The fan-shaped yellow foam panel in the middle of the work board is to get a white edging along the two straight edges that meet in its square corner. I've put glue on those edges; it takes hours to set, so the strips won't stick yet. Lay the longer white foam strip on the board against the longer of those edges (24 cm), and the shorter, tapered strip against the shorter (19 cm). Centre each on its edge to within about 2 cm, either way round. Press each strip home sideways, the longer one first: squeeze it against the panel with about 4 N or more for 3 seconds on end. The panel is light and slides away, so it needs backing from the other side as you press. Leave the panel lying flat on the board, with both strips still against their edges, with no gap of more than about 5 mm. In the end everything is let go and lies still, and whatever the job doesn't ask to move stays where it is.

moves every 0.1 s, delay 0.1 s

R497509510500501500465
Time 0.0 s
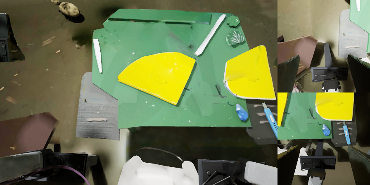C574 R586609296502588547600501495087 L408610303500588547600501498087

R495518520500503500465
R493525527500505500480
R492529528499508501500
R492529527499510501500
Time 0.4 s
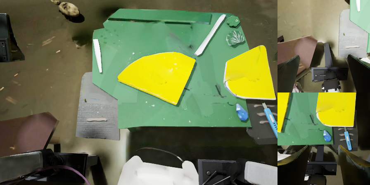C574 R584615303502587549600500494052 L408610303500588547600501498087

R492528527499511501500
R492528528499511501500
R493528528499512501500
R493529528500512501500
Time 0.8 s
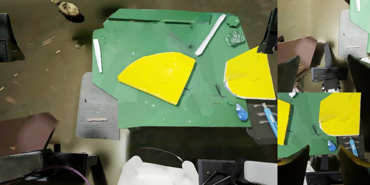C574 R581624313506587548599501487052 L408610303500588547600501498087

R492529528500512501500
R492529528500512500500
R492529528500511500500
R493529528500511500500
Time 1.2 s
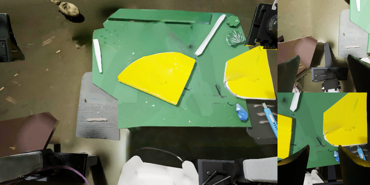C574 R579634323510587548598501478052 L408610303500588547600501498087

R493529528500511500500
R493529529501512500500
R492528529502512500500
R493526530502511500500
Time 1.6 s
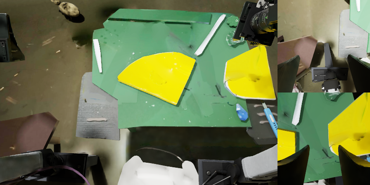C574 R576644333514587547595501470052 L408610303500588547600501498087

R493526530502511500500
R493524533503511500500
R492519536505511500500
R492516538506511500500
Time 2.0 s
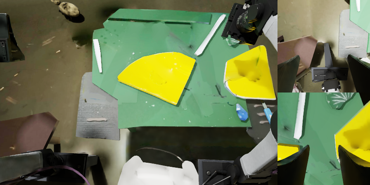C574 R574656341518588544592501462052 L408610303500588547600501498087

R492516538506511500500
R492518538506511500500
R492518537506511500500
R494509528506509500500
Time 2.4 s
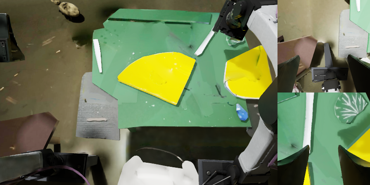C574 R571665351521587544589501454052 L408610303500588547600501498087

R495507525506508500500
R495505526506507500500
R494506527506507499500
R495506521504506499500
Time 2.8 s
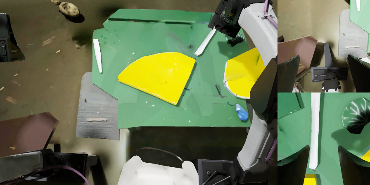C574 R570670358524586545586503449052 L408610303500588547600501498087

R495504518504505499500
R496500517505505500500
R497500516505505500500
R497500515504505499500
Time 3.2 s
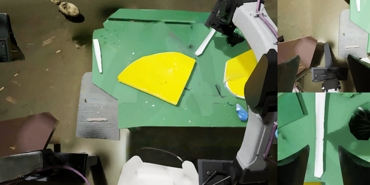C574 R569673361526586545584503446052 L408610303500588547600501498087

R496501515504504499500
R496501514504504499500
R496501513504504499500
R497499512503503500500
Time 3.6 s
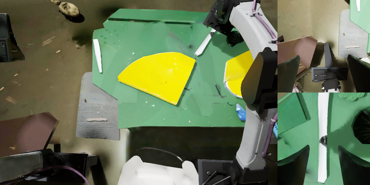C574 R569675364527585545583503444052 L408610303500588547600501498087

R497497510503503500500
R498496508503502500500
R498496506503502499500
R498496506502502499500
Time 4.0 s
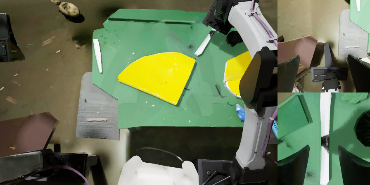C574 R568675365527585545582504443052 L408610303500588547600501498087

R498496505502502499500
R498497504
R499499502
hold
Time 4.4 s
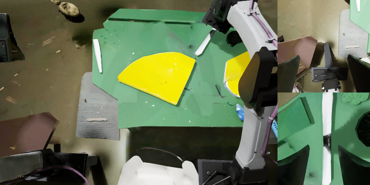C574 R568675366528584546582504442052 L408610303500588547600501498087

hold
hold
hold
R501509497498500500500 L506510507501499500460
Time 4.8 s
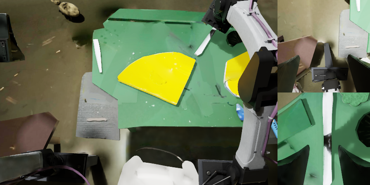C574 R568675367529584547581504442052 L408610303500588547600501498087

R502518494497500500500 L513520514502499500460
R502524493495500500500 L517527518503497501475
R502528491494500500500 L520527517504495501495
R502530491493500500500 L519525516505493501500
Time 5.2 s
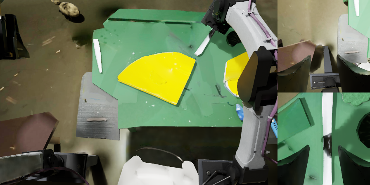C574 R568677367529584545581503442052 L412619309501588548600501496045

R502527491494500500500 L518524515505492501500
R502519492496500500500 L517524516505492501500
R502512493497500500500 L517525516505492501500
R502508495 L516525517506491501500
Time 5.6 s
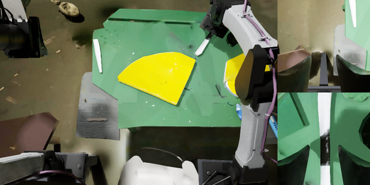C574 R568683365529586542581500442052 L419629316499586552600502500044

R502508495 L516527518505491501500
R502508495498500500460 L516528518505491501500
R502508495498500500460 L517531520504492501500
R502507495498500500475 L517534519503492501500
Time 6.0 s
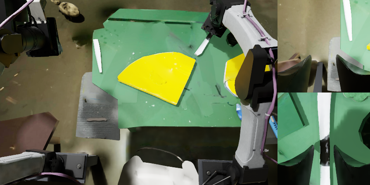C574 R568683365530586541581500442026 L426638323496581558600502504044

R501507495498500501494 L516535520502492501500
R501500497499500501494 L516534519503492501500
R500494498501500501494 L516534520504492501500
R499481500504500501504 L516534519503493502500
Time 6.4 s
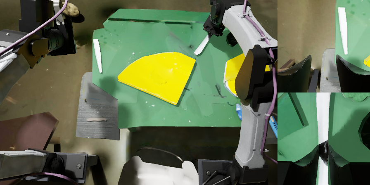C574 R568683365530586542581500442017 L432649331493578562600502509044

R499468502506500502500 L516535519503493502500
R490462495504496502500 L516535520504493502500
R481455488502492502500 L516535519504492501500
R472452482501486502500 L516535519504492501500
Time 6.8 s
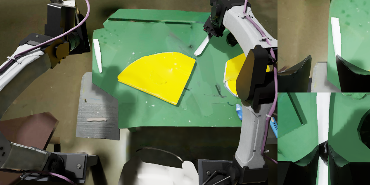C574 R568683363529587541581500442017 L439659338490575565599502512044

R465451481501481502500 L516534519504493501500
R462458477499477502500 L515533518504493502500
R463465475498476502500 L514532517504493502500
R463471473498475502500 L508520511503494501500
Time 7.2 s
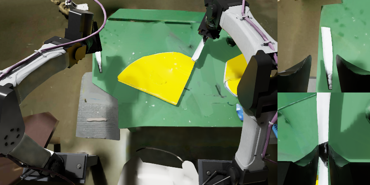C574 R558676356522589541590498455017 L445671345487572568599502516044

R463473472498474502500 L503508506502495501500
R463473473499474503500 L500497505503496500500
R463473475501474503500 L501495506503497500500
R462473475502474504500 L502496505503497500500
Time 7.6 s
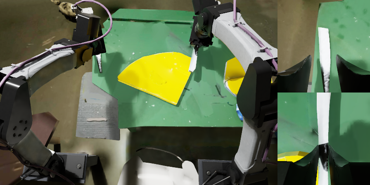C574 R548676345512592537597496478017 L446675346484572567598504519044

R462473476503474504500 L502496506503497500500
R461473476503474505500 L502496505503498499500
R461474476503474505500 L502497505
R461475476504473505500 L501498503
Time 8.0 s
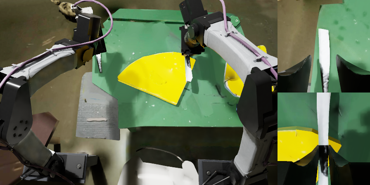C574 R537675336501594535600498501017 L446675347483571568598503521044

R462475475505473505500 L501499502
R462475474505473506500 L501499502
R462475474506474506500 L501499501
R461476475506474507500
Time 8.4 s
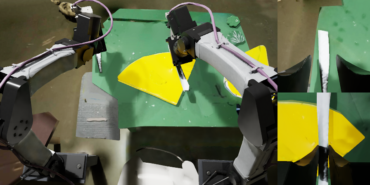C574 R526675326491594534597500526017 L446674347483570569598503521044

R461477474506474506500
R461477474507474507500
R462477473507474507500
R462476473508474507500
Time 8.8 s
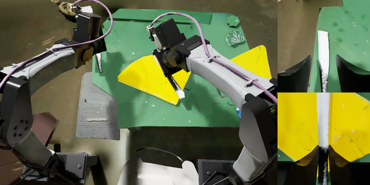C574 R515675317480593532588502548017 L446674347483570569598503521044

R462477473508474507500
R462479472509475508500
R463481472509475508500
R474480481507482507500
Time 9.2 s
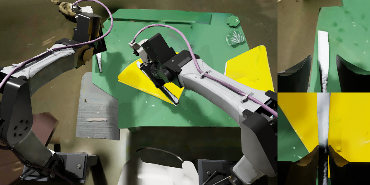C574 R504675308469590531573502568017 L446674347483570569598503521044

R477482484507483506500
R478484486507485507500
R477485484507484507500
R480484487506487506500
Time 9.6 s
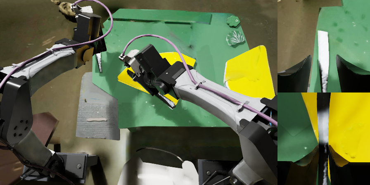C574 R498676302462588529562501578017 L446674347483570569598503521044

R483483490506488506500
R485483493506489506500
R486484493506490506500
R486483493506490506500
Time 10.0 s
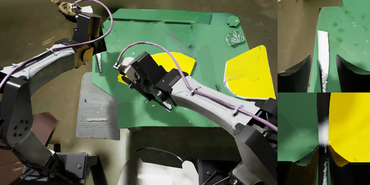C574 R494678299459587528555500583017 L446674347483570569598503521044

R486483493506490506500
R486482494505491507500
R486482494505491506500
R488481495505492506500
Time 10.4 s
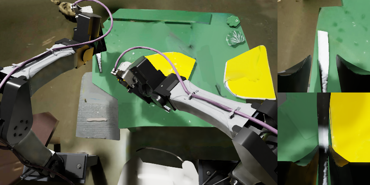C574 R492679298456585527550498586017 L446674347483570569598503521044

R489481496504493506500
R491480498504495506500
R491478499503496506500
R492478499503496505500
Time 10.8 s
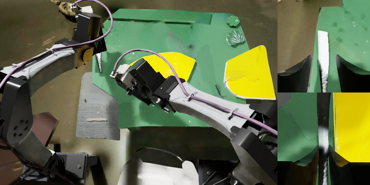C574 R492680297455585527548498588017 L446674347483570569598503521044

R492478499503496505500
R493481500503496505500
R495488500502497503500
R497495500
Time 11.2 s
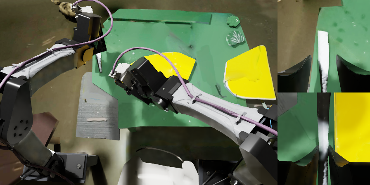C574 R490675296450582528545497589017 L446674347483570569598503521044

R498499500
R499499501
R499499501
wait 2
R499499501
R499499501
hold
R500499502
R500499501
R499506499499501499500 L501508498498500501500
R499513496498500498500 L502516496497501501500
R500519495497500497500 L501522495495501502500
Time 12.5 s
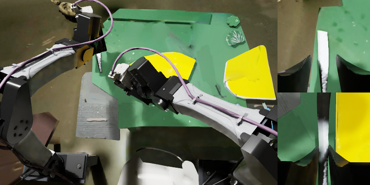C574 R489675296449582527544497590017 L446674347483570569598502521044

R502525496496501495500 L499529494493500503500
R505529496495501494500 L497531492492500503500
R506530496494501494500 L497528493493500503500
R506526497495502495500 L498519494495500502500
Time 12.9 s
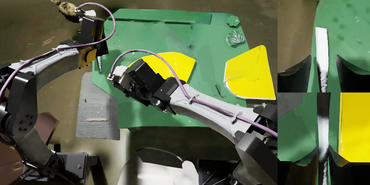C574 R489678295451583525543498590017 L447680346483573566598505520044

R505523497496501495500 L498513495496500502500
R505520497496501496500 L498509496497500501500
R504518498497501496500 L498509496
R504516498497502497520 L498509496497500501466
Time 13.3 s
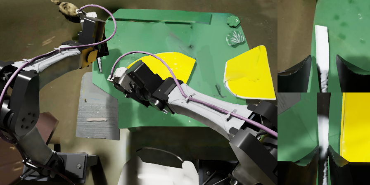C574 R489680294452584524543499590017 L447682346482574565598506520044

R504516498497502497520 L498509496497499501466
R504516498497501497514 L498508497498500501481
R504516498497501497500 L498507497498500501491
R504513499498502497500 L498507497498499501491
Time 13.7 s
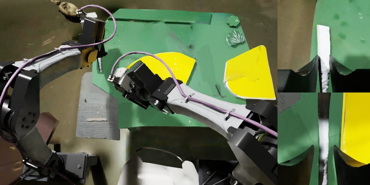C574 R490682294453585523543499590035 L447682346482574565598506520019

R503507499 L498506497498499501491
R502505500 L498506497
R501498501500501500500 L498506498
R500491501501500502500 L498506498
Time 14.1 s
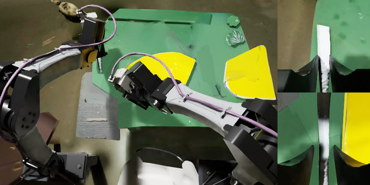C574 R490683294454586523544500590035 L447683346482574565598506520019

R498480503504500504500 L499499499500500500490
R496469505506500506500 L500493500502500499490
R496465506507500507500 L501480503504500498490
R495462506507500507500 L501467505507500497490
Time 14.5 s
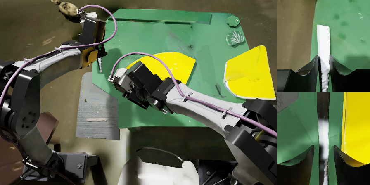C574 R490682294453585524544499590035 L447683346482574565598506520019

R502458504504503505500 L501468505507500497490
R509453503502505503500 L502469505507500497490
R511444505500509503500 L502469506508500497490
R509436509500512504500 L502469507508500497490
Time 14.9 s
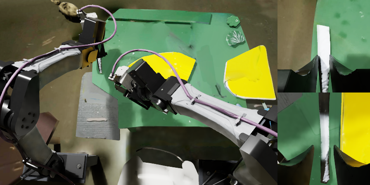C574 R492675293454586523546500589035 L446682345482574564598507520019

R512437511500515504500 L502469507508500497490
R516440510499516503500 L502469507508500497490
R523447508499516503500 L513465502507501497490
R528451508499517503500 L523465497504503498490
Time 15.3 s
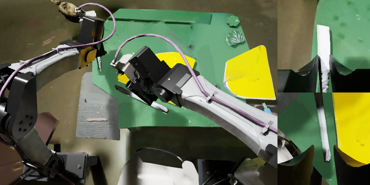C574 R496661293459588523557504582035 L447678346483573566598505520019

R535460507499517503500 L535471492502505498490
R537467507500517502500 L541472496503505497490
R540474505500516502500 L542473497504505497490
R542480503499516501500 L543475498504505497490
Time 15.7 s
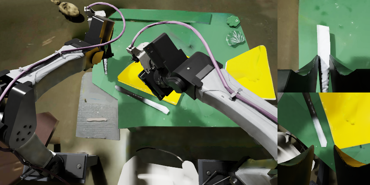C574 R507654295465590525570507571035 L457674340488575565599505512019

R545485501499516500500 L543479497504505497490
R547491497497516499500 L543483496503505497490
R547493496497515498500 L543488495502505497490
R546492496498515498500 L543492495502505498490
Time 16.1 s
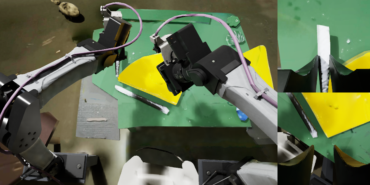C574 R520651297471592528581509557035 L471669336496575566600503503019

R546492496499515498500 L543497494501505498490
R547492495499516498500 L543503493500505499490
R547493495499516498500 L542505492500505500490
R546494494499516498500 L543504493500505500490
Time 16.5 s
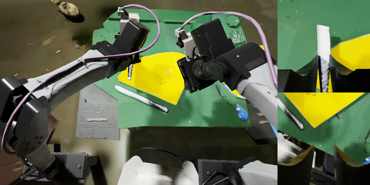C574 R534651297478593529590508542035 L485667332503574567600501494019

R546495494499515498500 L543503493500505499490
R546495493499515498500 L544503493501505499490
R546494493499515498500 L543503492500506499490
R545494493500515497500 L544504491500506500490
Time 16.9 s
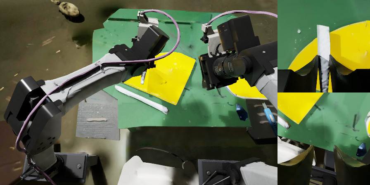C574 R549651297485595529596507525035 L499667328510575566599500485019

R545494493500515497500 L544504492501506499490
R545495492500514497500 L545505491501506499490
R545496492500514497500 L544505491501506499490
R544496492501514497500 L545505491501506499490
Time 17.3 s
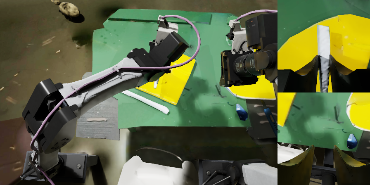C574 R563650298493595530600505507035 L513667323516574565597500476019

R544498491501513496500 L545506490501506499490
R544499491501513496500 L545506490501506499490
R542501491502513496500 L544508489501507499490
R539502493502513496500 L543509490501507499490
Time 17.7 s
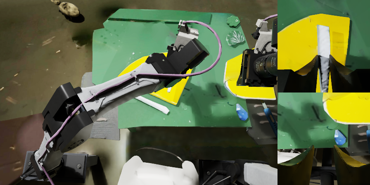C574 R577651298500596530599503489035 L527667319523573564595499467019

R525500493502508497500 L530509494500504500490
R513498494502503497500 L527512495500504500490
R505498494 L526514496501504500490
R504497494 L526515495501505500490
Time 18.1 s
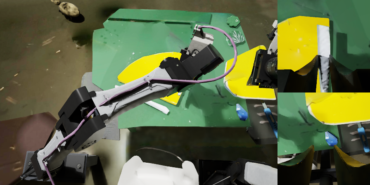C574 R584653297505595530598501480035 L537667316527573563593498463019

R503496494 L521515495500504501490
R503496494 L518514496500504501490
R503496495 L516513498501504500490
R503497497 L515514498501504500490
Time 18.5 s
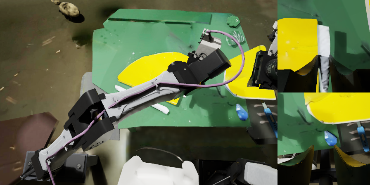C574 R585652296506595531598501480035 L542669314530572563591498459019

R502498499 L515514498500504500490
L515515497500503500490
L515514498500503500490
L515513498500503500490
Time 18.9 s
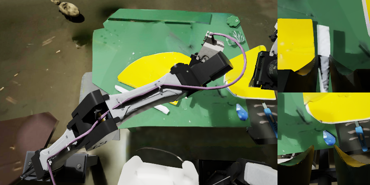C574 R585652296506595532598500480035 L545671313531572562590498457019

L514511499501503499490
L511510499
L509510500
L506511499
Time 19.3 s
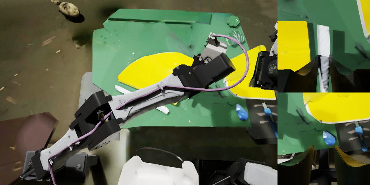C574 R585652296506595532598500480035 L547672313533571562590498456019

L506511500
L506511500
L506511500
L505510500
L504505500
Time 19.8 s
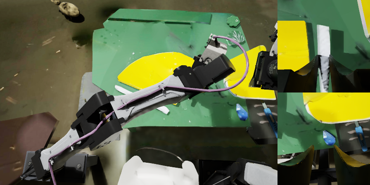C574 R585652296506595532598500480035 L548674313532571562589498455019

L503499500
L503496501
L502496501
hold
